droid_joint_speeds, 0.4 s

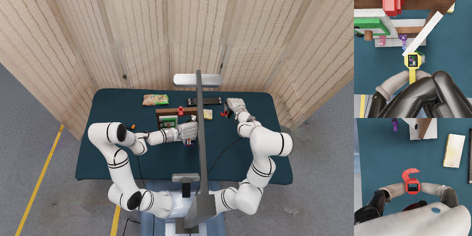R joints 139 -33 -61 -118 -10 18 5, 446 -239 330, 0 17 -99, 100 -2 0, 21, tips 14 95 117, 4 118 149, -8 78 94, -25 82 77, -43 76 77. L joints -115 -43 25 -126 -112 -54 228, 356 -22 325, 34 -3 -94, 0 -100 4, 7, tips 16 97 110, 43 106 137, 34 75 79, 51 74 70, 61 80 51. Camera -129 49 1255, 51 -2 -86, -2 -100 0

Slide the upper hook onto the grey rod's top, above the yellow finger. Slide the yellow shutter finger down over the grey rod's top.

[0.00, 0.00, 0.00, 0.00, 0.00, 0.00, 0.00, 1.00, 0.000, 0.000, 0.000, 0.000, 0.000, 0.000, 0.000, 0.000, 0.000, 0.000, 0.000, 0.000, 0.000, 0.000, 0.000, -0.07, -0.05, -0.03, 0.04, -0.06, 0.06, 0.00, 1.00, 0.000, 0.000, 0.000, 0.000, 0.000, 0.000, 0.000, 0.000, 0.000, 0.000, 0.000, 0.000, 0.000, 0.000, 0.000]
